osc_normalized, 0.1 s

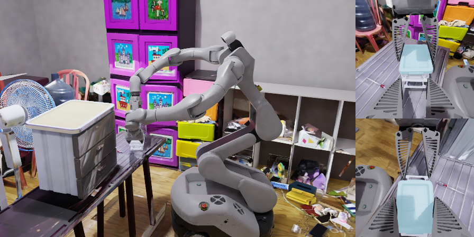R 550 -13 84, -3 41 -91, 100 7 0, 95. L 550 69 76, 5 -72 -69, -100 -6 -1, 63. Base. Camera 334 1825 862, -2 -94 -34, -100 2 0

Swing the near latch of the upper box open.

[0.000, 0.000, 0.000, 0.000, 0.000, 0.000, -0.51, -0.003, 0.005, -0.011, -0.060, -0.004, 0.001, -0.01, 0.000, 0.000, 0.000]
